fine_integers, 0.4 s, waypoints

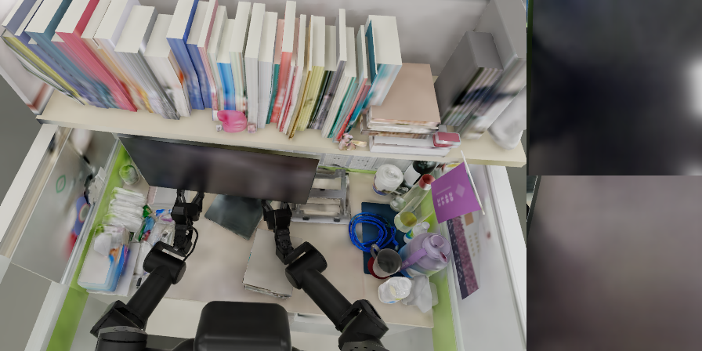R 582 -44 131, 97 24 -11, 24 -97 1, 51. L 589 251 134, 100 1 3, 1 -100 0, 51. Camera 26 -26 1264, 49 2 -87, 8 -100 2
58171,-4430,13124,-22121,-2764,-19880,5109,58875,25066,13385,-21855,-90,-22427,5122

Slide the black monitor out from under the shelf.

55657,-2759,12911,-21949,-3160,-19704,5164,55882,26547,13064,-21789,-241,-22344,5230
